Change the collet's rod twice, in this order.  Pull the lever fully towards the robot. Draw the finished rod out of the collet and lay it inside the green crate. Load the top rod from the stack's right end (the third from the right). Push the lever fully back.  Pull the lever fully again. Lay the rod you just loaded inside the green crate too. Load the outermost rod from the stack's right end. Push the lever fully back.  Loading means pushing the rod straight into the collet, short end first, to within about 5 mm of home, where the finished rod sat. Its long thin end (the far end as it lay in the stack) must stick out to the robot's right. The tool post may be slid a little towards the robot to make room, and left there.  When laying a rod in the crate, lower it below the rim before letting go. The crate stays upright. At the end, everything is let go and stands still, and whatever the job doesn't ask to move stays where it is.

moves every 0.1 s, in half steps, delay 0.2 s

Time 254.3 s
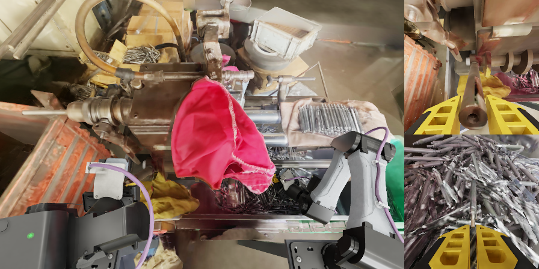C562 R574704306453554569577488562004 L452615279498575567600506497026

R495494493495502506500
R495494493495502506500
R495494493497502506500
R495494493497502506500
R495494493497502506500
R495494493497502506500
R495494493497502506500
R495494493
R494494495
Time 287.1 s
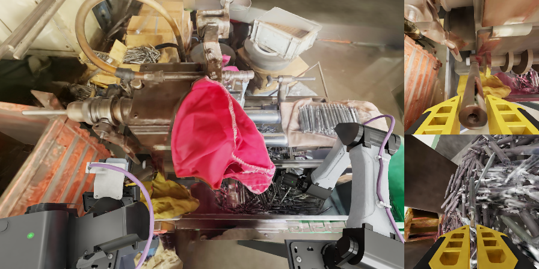C562 R565700314426542552562573529004 L452615279498575566600506497026

hold
hold
hold
hold
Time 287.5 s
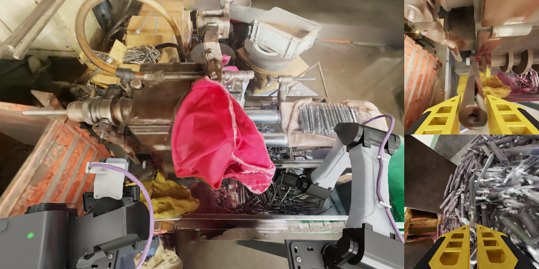C562 R565700314426543552562573529004 L452615279498575566600506497026

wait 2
R490502499500496500500
R484502500502494500500
R482502500496496504500
R488502501489500507500
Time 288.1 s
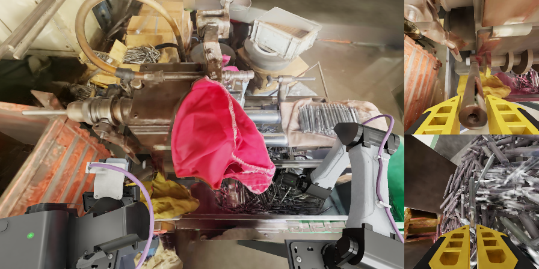C562 R564700314426543552562572530004 L452615279498575566600506497026

R496502498481508512500
R501502494474514515500
R503502494472514517500
R502502496474514517500
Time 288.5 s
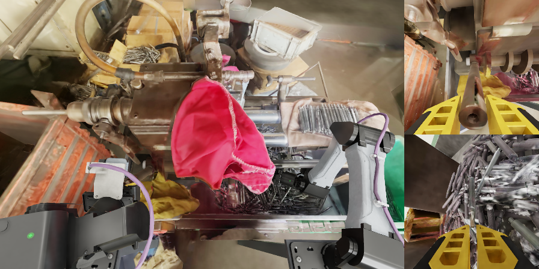C562 R562700314424543549559576525004 L452615279498575566600506497026

R505502491476514513500
R508500485481512512500
R512500483485510508500
R514500481489510505500
